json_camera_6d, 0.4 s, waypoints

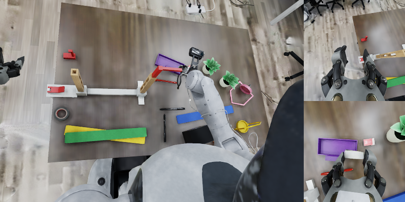R 183 -179 965, -8 -44 90, 93 28 22, 59. L -445 -138 560, -4 -65 75, 96 18 21, 47. Camera 875, 26 -24 -94
{"right": {"position": [0.183, -0.179, 0.965], "rotation": [0.350, -0.853, -0.386, 0.934, 0.284, 0.219], "gripper": 0.059}, "left": {"position": [-0.445, -0.138, 0.560], "rotation": [0.279, -0.733, -0.620, 0.959, 0.185, 0.214], "gripper": 0.047}}

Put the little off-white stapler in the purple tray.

{"right": {"position": [0.164, -0.197, 0.964], "rotation": [0.373, -0.828, -0.418, 0.928, 0.323, 0.186], "gripper": 0.018}, "left": {"position": [-0.445, -0.138, 0.560], "rotation": [0.279, -0.734, -0.620, 0.959, 0.183, 0.214], "gripper": 0.047}}
